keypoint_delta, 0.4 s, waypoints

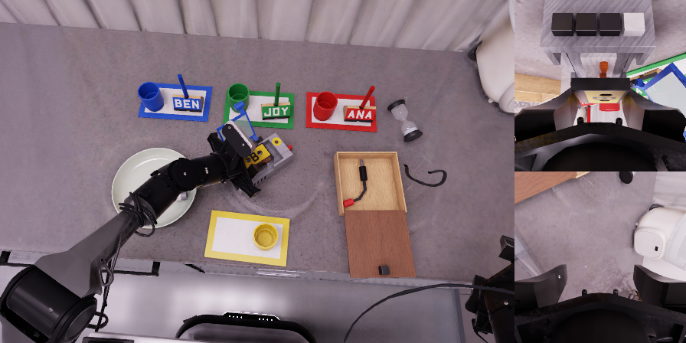R 404 570 51, 40 64 65, 16 -75 64, 85. L -3 688 292, 62 64 45, -59 -1 81, 46. Camera 762, 1 94 35, 100 -1 0

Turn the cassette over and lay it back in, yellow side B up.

R500500500499503497501497503 L501517500526504460472503534
